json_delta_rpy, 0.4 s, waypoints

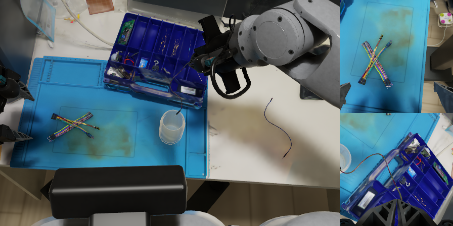R 382 -123 221, 31 45 -84, 79 37 49, 0. L 298 208 153, 3 -45 -89, -100 -5 0, 83. Camera 0 -16 846, 40 -8 -91, -5 -100 7

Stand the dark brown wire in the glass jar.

{"right": {"position": {"x": -14.8, "y": 8.3, "z": -47.2}, "rotation": {"roll": 0.1, "pitch": 0.2, "yaw": 0.1}}, "left": {"position": {"x": 0.1, "y": 0.1, "z": 0.0}, "rotation": {"roll": 0.0, "pitch": -0.1, "yaw": 0.1}}}
